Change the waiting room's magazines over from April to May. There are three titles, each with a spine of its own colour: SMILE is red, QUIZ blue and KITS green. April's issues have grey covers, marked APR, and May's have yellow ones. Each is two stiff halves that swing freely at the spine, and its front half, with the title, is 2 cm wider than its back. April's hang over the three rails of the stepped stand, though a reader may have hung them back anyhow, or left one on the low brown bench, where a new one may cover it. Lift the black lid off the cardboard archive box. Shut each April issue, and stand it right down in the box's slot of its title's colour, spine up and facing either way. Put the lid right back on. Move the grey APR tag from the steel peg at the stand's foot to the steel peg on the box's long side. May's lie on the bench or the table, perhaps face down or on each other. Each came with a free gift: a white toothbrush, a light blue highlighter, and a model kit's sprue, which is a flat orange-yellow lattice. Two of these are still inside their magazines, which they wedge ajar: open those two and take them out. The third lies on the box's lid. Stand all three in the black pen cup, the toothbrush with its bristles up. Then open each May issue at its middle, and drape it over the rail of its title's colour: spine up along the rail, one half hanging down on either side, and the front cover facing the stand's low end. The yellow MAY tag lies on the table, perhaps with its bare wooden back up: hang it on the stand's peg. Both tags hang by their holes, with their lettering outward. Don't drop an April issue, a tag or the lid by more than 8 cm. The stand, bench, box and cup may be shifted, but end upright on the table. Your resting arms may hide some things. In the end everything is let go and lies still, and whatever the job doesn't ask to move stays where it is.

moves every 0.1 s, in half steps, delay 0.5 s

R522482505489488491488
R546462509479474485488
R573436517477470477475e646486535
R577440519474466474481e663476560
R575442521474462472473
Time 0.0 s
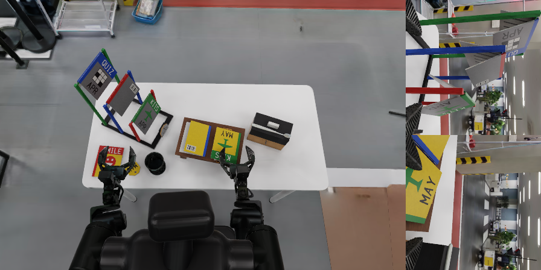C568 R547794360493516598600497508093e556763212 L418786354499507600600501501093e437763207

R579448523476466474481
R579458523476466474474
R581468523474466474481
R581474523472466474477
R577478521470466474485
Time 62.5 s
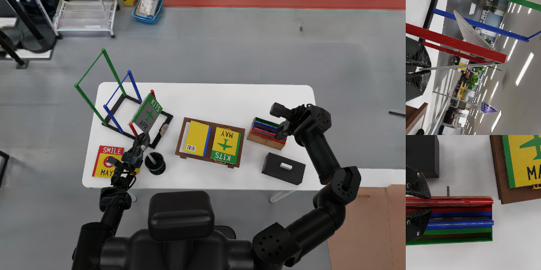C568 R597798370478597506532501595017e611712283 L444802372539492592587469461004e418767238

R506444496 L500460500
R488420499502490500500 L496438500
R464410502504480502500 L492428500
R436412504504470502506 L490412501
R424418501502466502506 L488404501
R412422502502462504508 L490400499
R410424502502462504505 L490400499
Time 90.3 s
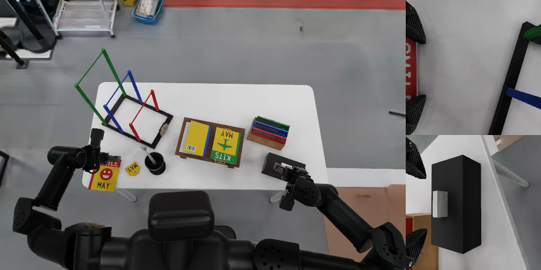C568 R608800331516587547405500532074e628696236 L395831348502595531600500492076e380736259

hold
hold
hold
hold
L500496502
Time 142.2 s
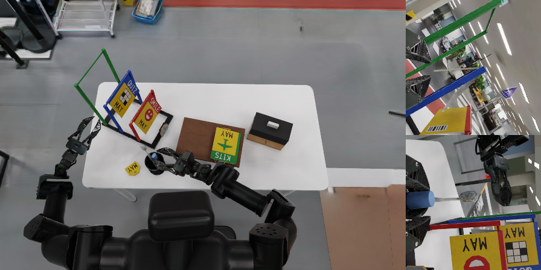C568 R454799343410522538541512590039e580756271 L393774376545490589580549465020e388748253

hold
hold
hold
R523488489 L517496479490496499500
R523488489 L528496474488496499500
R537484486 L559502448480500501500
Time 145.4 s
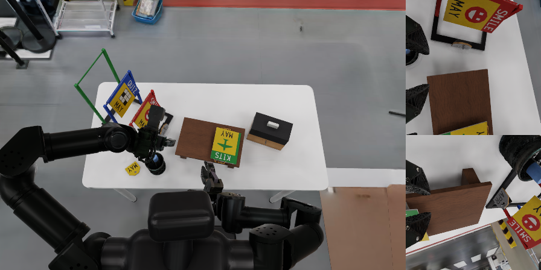C568 R515797333478547585527419552028e601746264 L473764352512592537597497475047e391673293

R501490512e501506484 L498504498
R502496506e501508478 L498504498
R502496506e501508478 L498504500
R502498504e501508476 L498504500
Re501508476 L498504500
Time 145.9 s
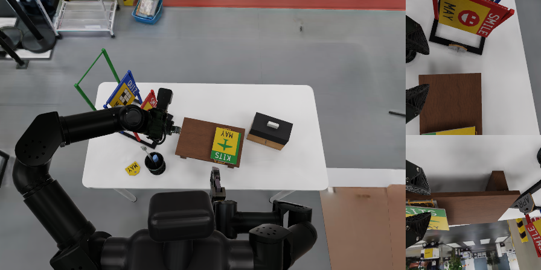C568 R523799329491542590512411543028e596749264 L475760359507594534598500481047e404665299

Re501510476 L498504498
Re501510476
Re501510476
Re501510476
R499506516500500500500
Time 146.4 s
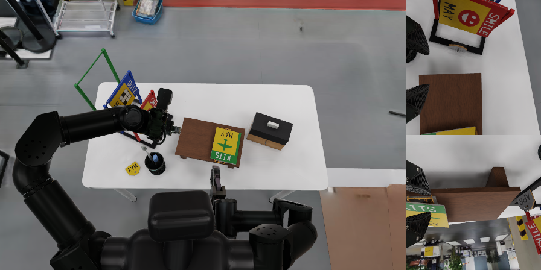C568 R523799330492541591512410542028e596749265 L475760359507594533598500481047e404665299

R496512532
R494514538
R494516534
R494512532
R494508528
R494504526
R496506526
R496504526504502502500
R497500524506502504500
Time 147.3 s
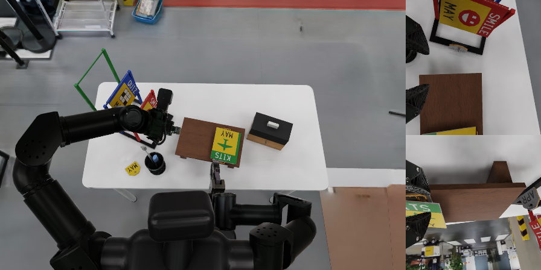C568 R523801338492541591512410542028e595747269 L475760359507594533598500481047e404665299

R501494510515504509494e502502494
R506486498527506514494e505510476
R509492489529506516493
R509496483527506516500
R509496485527508516495
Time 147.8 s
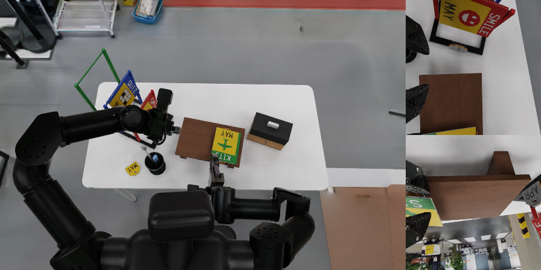C568 R522802345492539592513409540028e594746272 L475761359507594533598500481047e404665299

R509494487527508516500
R505498488527508516495
R503502488527508516500e473536452
R500508492515504509483e480526463
R505516490500504504484
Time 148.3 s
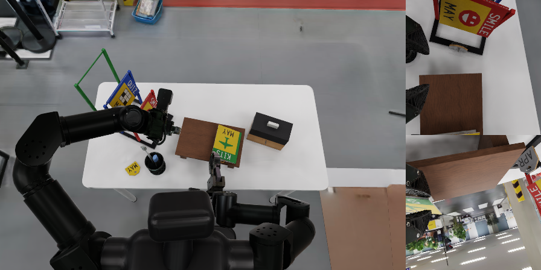C568 R523796346494513599528405514020e594749267 L475761359507594533598500481047e404665299

R500502498500502502491
R496500498
hold
hold
hold
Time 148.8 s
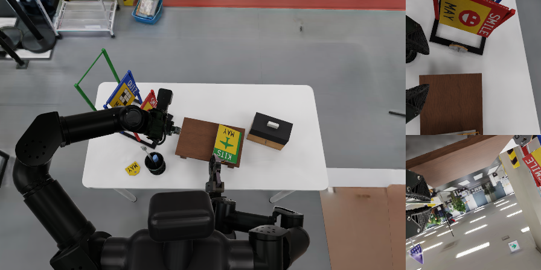C568 R525795344499492600539408493006e590755259 L475761359507594533598500481047e404665299

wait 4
R506484498503500516497
R512468497506500534497
R522464495507500541497
R524466496507500543497e523496453
R528468496507500543497e519500447
R535474492507502543497
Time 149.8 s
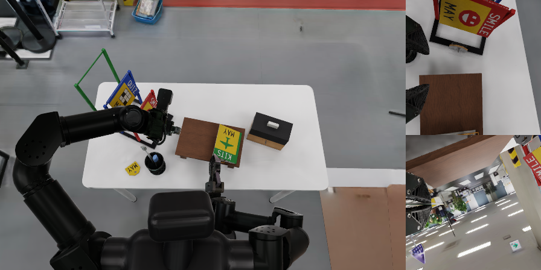C568 R524795344500491600542410492003e591755258 L475761359507594533598500481047e404665299

R534476494507502543497
R536478494507500543497
R539482492507500543497e507500456
R541486493507502541497e499506450
R543492491507502543497
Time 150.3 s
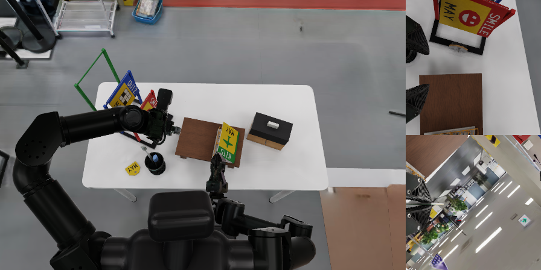C568 R529785343504484599573433486003e595754250 L475761359507594533598500481047e404665299

R541492493507502543497
R541496493507502543497
R541500493507500543497e482512463
R540504495507500543497e477516458
R547510491507504543497
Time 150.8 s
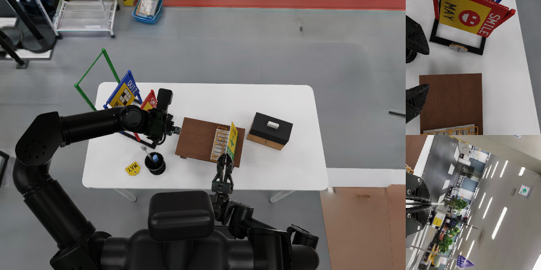C568 R537779341511480597594469483003e597754242 L475761359507594533598500481047e404665299

R541512493507502543497
R537514492507500543497
R533518492507500541497e471516486
R530520494508500539497e471516490
R520514495503500522497
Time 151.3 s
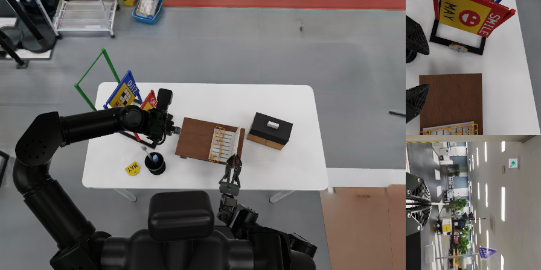C568 R548778339520479596598510482003e594756236 L475761359507594533598500481047e404665299

R504506500
hold
hold
hold
L524518494
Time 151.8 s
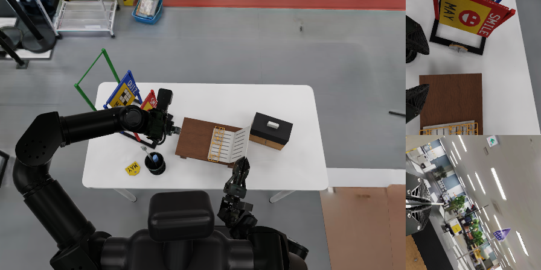C568 R557781337528481594587546483003e588759234 L475761359507594533598500481047e404665299

L551538487
L578558475500502500509
L590564472500502500509e551556545
L598568468498504500512e557570546
L604570466496502496508
L602568470498502498508
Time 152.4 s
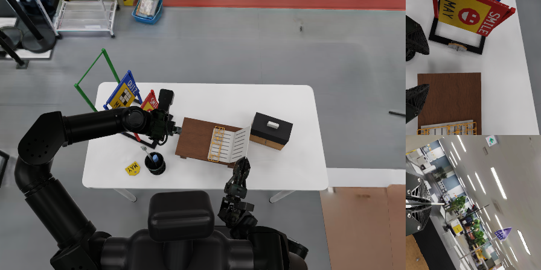C568 R557782338528482594587547484003e588759235 L478763358506594534598500482047e407667301

L598568472500502498505
L598566474e569588520
L596566472e567600514
L588560469
L576548475
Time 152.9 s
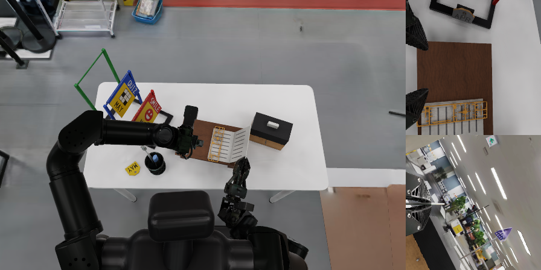C568 R557782338528482594587547484003e588759235 L499780352506594534598501481060e422680311

L543522493
L516506497e506526498
L502498504e494518500
L506498498
L506494502
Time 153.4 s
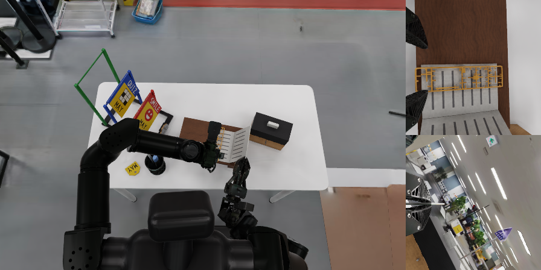C568 R557782338527482594587547484003e588759235 L521797346506594534598501481063e439697315

L506494502
L506494502
L506494502
L506494502
L504496502
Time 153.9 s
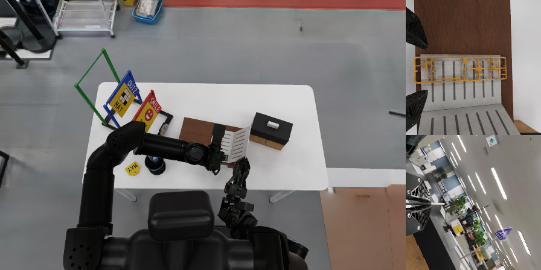C568 R557782338527482594587547484003e588759235 L524799345506594534598501481063e442701314

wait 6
L500506502
L502510504
L500512502
L498514502e496532496
L498518504e494540496
L500516500
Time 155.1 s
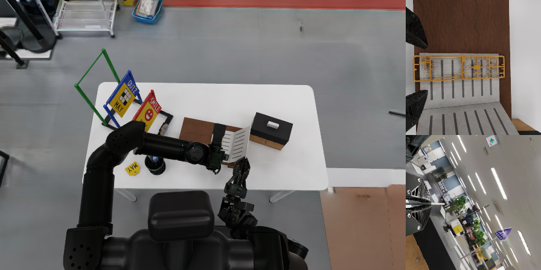C568 R557782338527482594587547484003e588759235 L525799345507594534598500481063e442702314

L502512500
L502512504
L502512504e500528494
L500514502e498532494
L500516500
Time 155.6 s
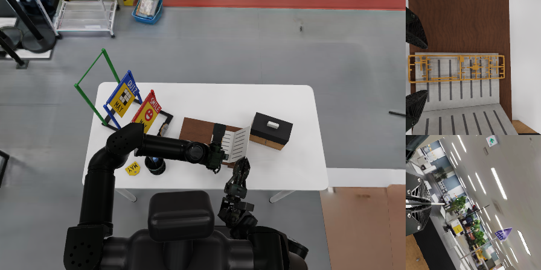C568 R557782338527482594587547484003e588759235 L525801346507594534598500481063e442706314

L500512502
L502512504500498502500
L502514502e504526494
L500514500e499528492
L500516496
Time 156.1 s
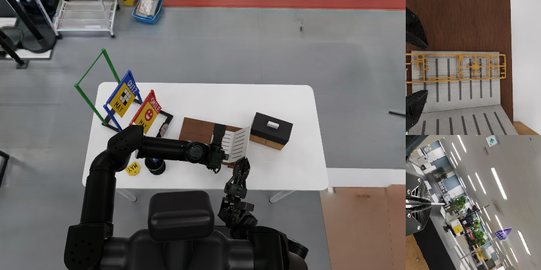C568 R557782338527482594587547484003e588759235 L525804347507594534598500481063e442711313

L500514500
L500512500
L498510498
L498510498e494522494
L498512498e495524492
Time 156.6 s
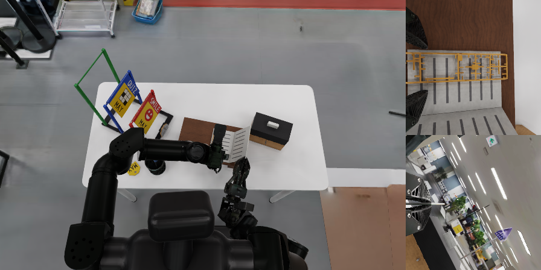C568 R557782338527482594587547484003e588759235 L525807348506594534598501481063e443715312

L500512496
L498514496
L500500500
L500500500
hold
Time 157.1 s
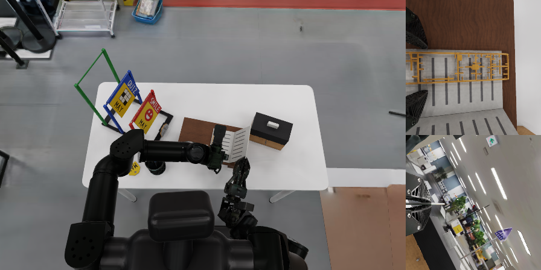C568 R557782338527482594587547484003e588759235 L526809349506594534598501481064e443717311

hold
L498494498
L498488496
L500490496502500498470
L502494500502500498471
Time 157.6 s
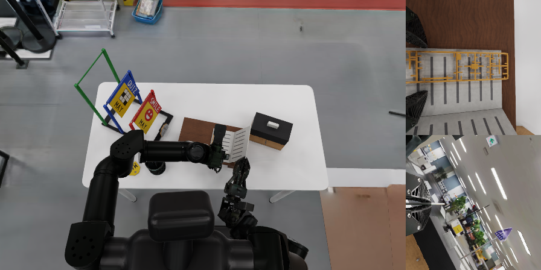C568 R557782338527482594587547484003e588759235 L526809349506594534598500482065e443719311

L500498500500500500477
L500500500500500500489
L500500500500500500489
L500498500500500500489
hold
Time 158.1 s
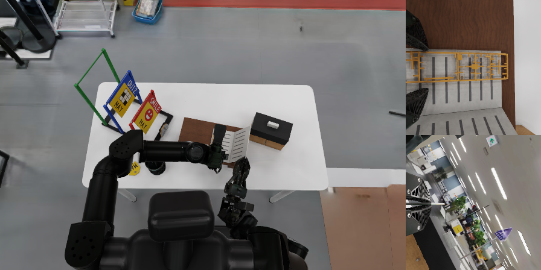C568 R557782338527482594587547484003e588759235 L526808349506594534598500482053e442718311

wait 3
L500470500
L500442500
L499418510512506497490
L493412514522510493490
L485430519535520490490
L481450521545528487490
L471470510545532491490e417504485
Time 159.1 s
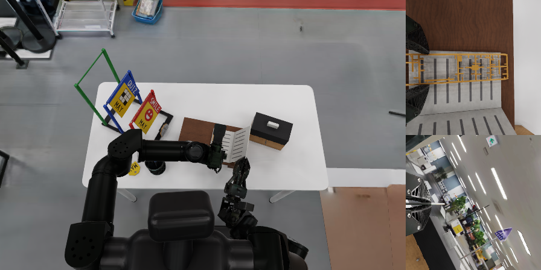C568 R557782338527482594587547484003e588759235 L525804348506594534598501482047e440717311

L470478500542536495490e419506481
L470480494538538498490
L469482490538538500490
L471480490538540502490
L471486484536542506490
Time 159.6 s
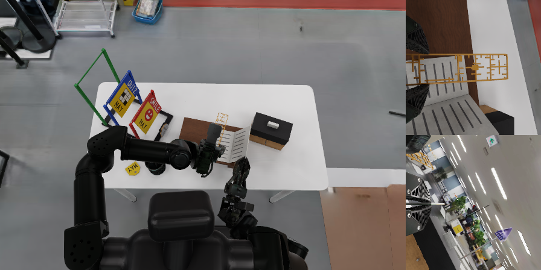C568 R557782338527482594587547484003e588759235 L523785355521579558594500466047e427711312

L469486482534544508490
L469488480533544510490e432482464
L465492478533542514490e436482462
L466494474529542516490
L466496472529544520490
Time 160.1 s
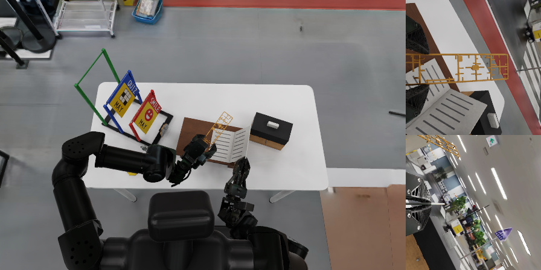C568 R557782338527482594587547484003e588759235 L518776355547552571576517438047e408709306

L466496474531542520490
L464498470529542522490
L460502469528540526490
L457502475528538528490e464476464
L458504473528538528490e468478464
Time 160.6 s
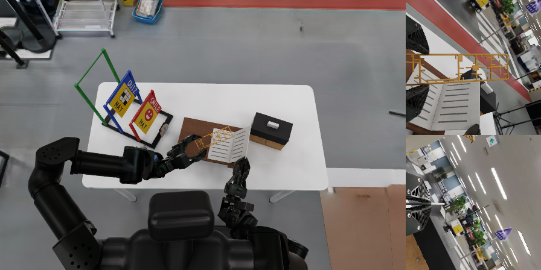C568 R557782338527482594587547484003e588759235 L512771350571537560542546422047e393703298

R480484503497500480497 L457504475530536530490
R462470506495498460497 L453506475530534532490
R451464507493494451497 L453502475530532534490
R447458509493492449497 L454500473532532536490
R443456508495490450497 L453496477534530536490
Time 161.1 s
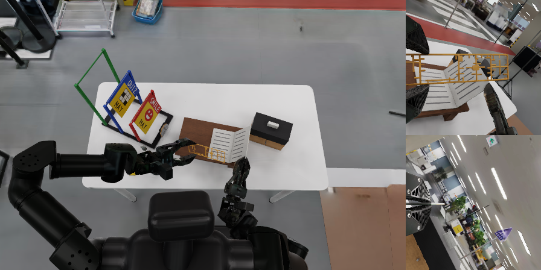C568 R557782338527482594587547484003e589759235 L504770341583540540498572431047e383694290

R439458508495490452497e525480492 L449496479534526536490e475484456
R437464508495488450497e518484493 L449494481534522536490e471492452
R439464508497488450497 L453492483536520534490
R441470510499488450497 L453490487540518537490
R437472510501486452497 L451490489540514537490
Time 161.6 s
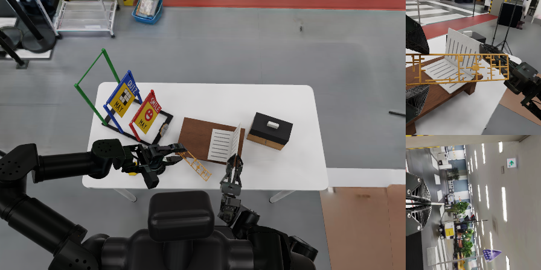C568 R546776340516480597599507486003e595755234 L492770336578556528456581462047e378687282

R439476508501484452497 L453486489540510533490
R441480506501484450497 L452484491542508533490
R443484506503484450497 L456482491544504531490
R445486507505482452497 L458480491544500529490e477570422
R450490505507482450497 L461480488545496525490e483580413
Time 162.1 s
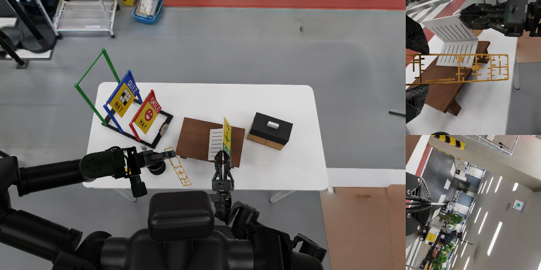C568 R530770342496482598591459496003e600751235 L479768333562569537425566501047e372685270

R452492503509482450497e504494526 L460474492547494523490
R456496503509480452497e506492528 L461478486545492521490
R462500504511480453497 L463480486547490519490e503550420
R466502502513480451497 L465490480541488515490e503532446
R468504500515480453497 L471490480538488508490
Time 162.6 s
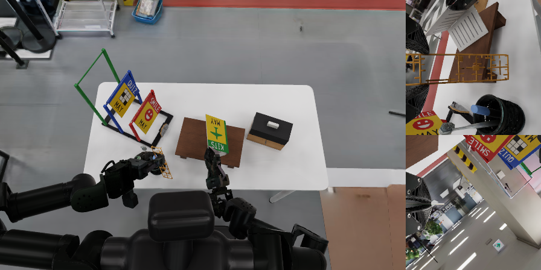C568 R516769344474488596561421507003e603749241 L466762334542563566409533527047e366695253

R474506500517480453497 L483508481516494505490
R480508501517480451497 L497528484e497484524
R486506499519480453497 L500510494e496480532
R488504497521478455497 L504506496
R494506498523478453497 L498506498
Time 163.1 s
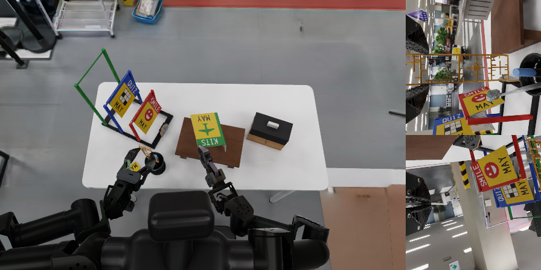C568 R506771345454497589518402506003e605746249 L455751334526529592404502526047e365706237

R498504498525478453497
R502502498523480459497
R504498498522482463497 Le499496510
R502498500513490479497 Le499496510
R502498502504496494497 L502504498
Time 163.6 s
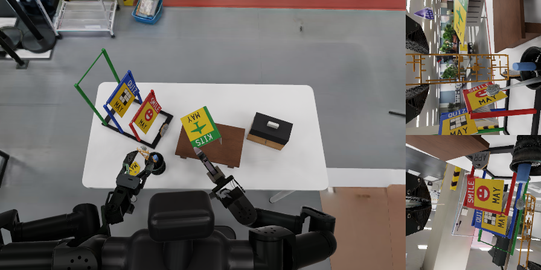C568 R502773344439506579475404488003e610738257 L454753332524527593403500525047e365704240

R498498498
hold
R496498498
R496498498
R498498500
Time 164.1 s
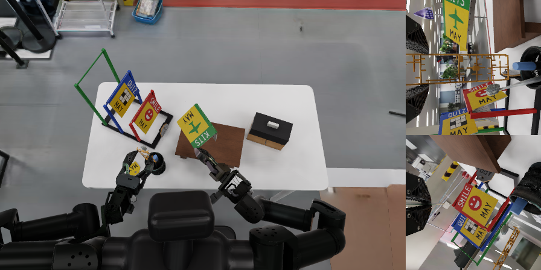C568 R503774344432513572452418469003e614731260 L454753332524527593403500525047e365704241

R498498500
R498498500
R498498500
R498498498
R498498498
hold
L498520502
L498538504
L500562498
L502570494
L502576492
L502574492
L502568494
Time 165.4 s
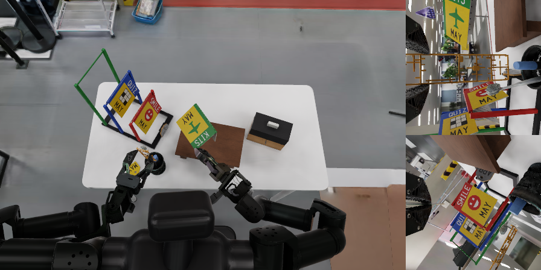C568 R503774344431513571452418468003e614731260 L454754333523526594403500524047e365703246

L502566496
L502566496e522546527
L502566498e521548519
L500540498
L502514496
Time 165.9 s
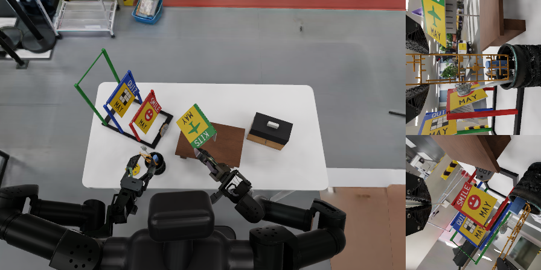C568 R503774344431513571452418468003e614731260 L454770333523527593403500524047e370706265

hold
hold
hold
L502504500
L502510500
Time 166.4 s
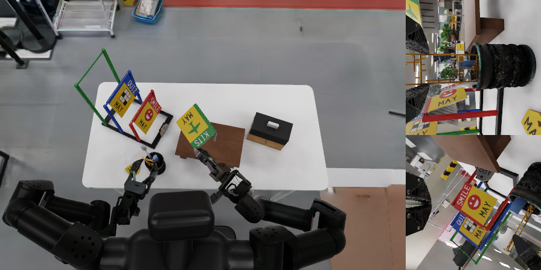C568 R503774344431513571452418468003e614731260 L454783333524528593403500525047e374714272

L500512500
L500514500
L500514500502500498490
L500512500
L500516498
L500514500
